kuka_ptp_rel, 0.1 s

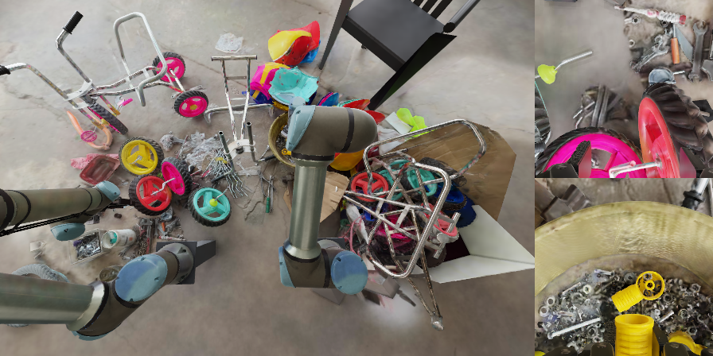R joints 86 -28 89 -144 -94 42, 636 -232 218, -13 -4 -99, 70 71 -12, 27. L joints 130 -59 133 -156 -103 35, 248 613 349, 3 -25 -97, -12 96 -25, 67. Camera 147 -62 1290, 23 -1 -97, -2 -100 1

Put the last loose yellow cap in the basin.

R: PTP_REL {A1 -1.44, A2 1.14, A3 1.18, A4 -2.38, A5 -0.05, A6 1.47}
R: GRIP(0.0)
L: PTP_REL {A1 -3.23, A2 -1.27, A3 0.85, A4 0.20, A5 -1.37, A6 -3.15}
L: GRIP(70.0)
